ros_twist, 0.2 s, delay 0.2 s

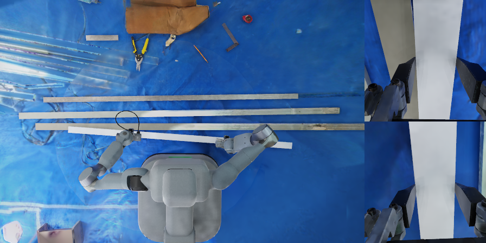R 135 -328 67, 1 0 -100, 100 -8 1, 46. L 188 346 65, 0 0 -100, -100 8 0, 47. Camera 387 -6 2408, -5 -1 -100, -1 -100 1

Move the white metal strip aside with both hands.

right_twist: {linear: {x: -0.001, y: 0.000, z: -0.046}, angular: {x: 0.00, y: 0.04, z: 0.06}}
right_gripper: {position: 0.002}
left_twist: {linear: {x: -0.051, y: 0.002, z: -0.046}, angular: {x: 0.00, y: 0.04, z: 0.07}}
left_gripper: {position: 0.001}
